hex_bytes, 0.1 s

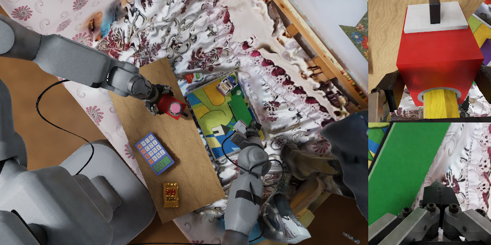R 272 1268 70, 24 83 50, 50 -54 67, 0. L -77 1155 124, 39 90 -18, 50 -5 87, 68. Camera 1390, -1 100 5, 100 1 0

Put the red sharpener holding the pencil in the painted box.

8037E980E80F8007FAFFF7958758597DC7F77EAB9D
